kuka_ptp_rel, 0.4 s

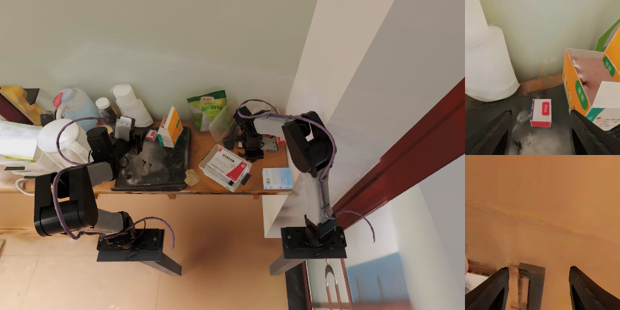R joints 31 120 78 -44 3 113, 337 -116 15, 7 -1 -100, -99 -14 -7, 48. L joints 13 79 24 28 29 13, 364 311 141, 87 -29 -40, -31 -95 2, 44. Camera -184 -23 922, 50 -1 -87, -1 -100 1

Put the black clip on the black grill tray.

R: PTP_REL {A1 0.04, A2 0.06, A3 -0.22, A4 0.25, A5 0.01, A6 -0.22}
R: GRIP(4.9)
L: PTP_REL {A1 -1.34, A2 -3.09, A3 -0.41, A4 -3.30, A5 -0.50, A6 0.15}
L: GRIP(39.7)
